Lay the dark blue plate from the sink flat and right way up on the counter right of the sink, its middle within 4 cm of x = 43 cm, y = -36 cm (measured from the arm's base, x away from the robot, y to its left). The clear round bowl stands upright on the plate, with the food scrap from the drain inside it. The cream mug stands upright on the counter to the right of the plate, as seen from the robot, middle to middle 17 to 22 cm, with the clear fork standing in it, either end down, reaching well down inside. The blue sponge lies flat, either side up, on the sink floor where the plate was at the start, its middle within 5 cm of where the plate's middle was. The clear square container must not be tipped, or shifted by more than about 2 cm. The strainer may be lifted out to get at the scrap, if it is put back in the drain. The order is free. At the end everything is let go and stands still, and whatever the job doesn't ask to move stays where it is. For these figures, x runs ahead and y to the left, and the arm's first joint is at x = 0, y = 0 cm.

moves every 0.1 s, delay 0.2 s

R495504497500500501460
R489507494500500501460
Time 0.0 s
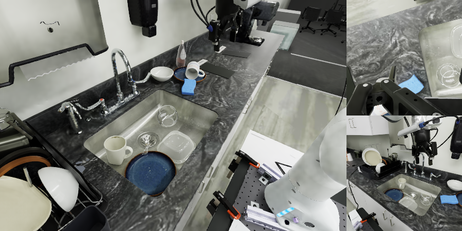C541 R551553409520598509425521437087e613484309

R477516487500500502460
R465523481501501504469
R452533474501502505478
R443540468501502506487
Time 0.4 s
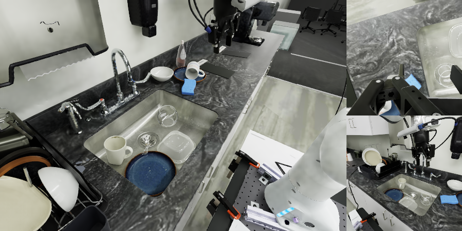C541 R547555407518598510426520436057e612484310

R438544464501503506500
R436546463501503507500
R435546463501503507500
R436546464501503507500
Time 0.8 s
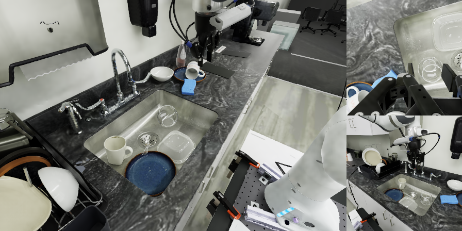C541 R531566399513599511424517437044e610484311

R436546464501503507500
R436546464501503507500
R435546464501503507500
R435546464500503507500
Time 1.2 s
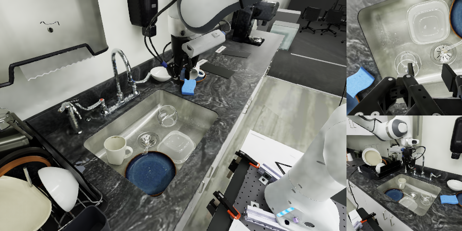C541 R508581387505599513422512438044e601485315

R435548466500503507500
R435549469500503507500
R434552475501503506500
R434554480501503506500
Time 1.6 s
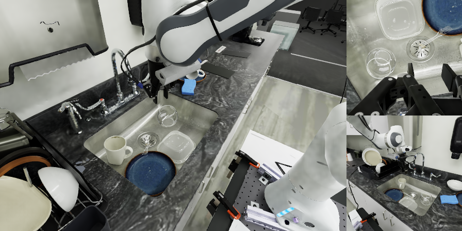C541 R489595375498599513421506439044e591487320

R435558486501502503500
R437560490
R443557496
R449553500
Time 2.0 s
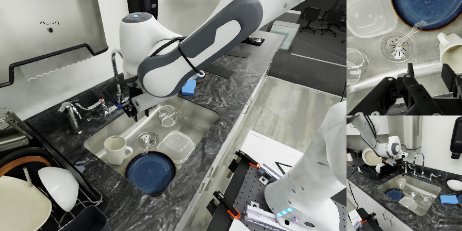C541 R471612368493599514420503440044e576493327

R461540504
R470530506
R481516507
R488506506
